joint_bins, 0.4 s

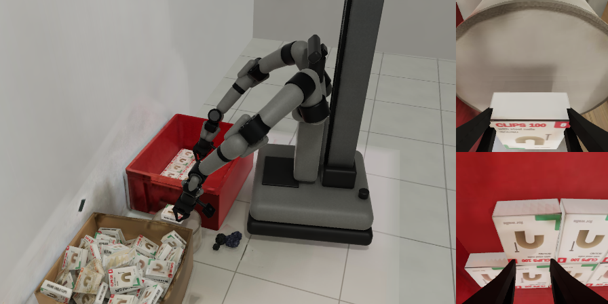R joints -54 29 -89 -61 -59 -14 -31, 476 -210 71, 30 -9 -95, 27 96 0, 32. L joints -67 44 -100 -71 -80 -20 -5, 450 280 152, 35 -8 -94, 20 98 -1, 57. Camera 93 1577 1354, 11 -82 -56, -99 -13 0

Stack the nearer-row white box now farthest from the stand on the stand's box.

143 119 134 151 115 128 140 89 133 126 130 131 126 130 128 124
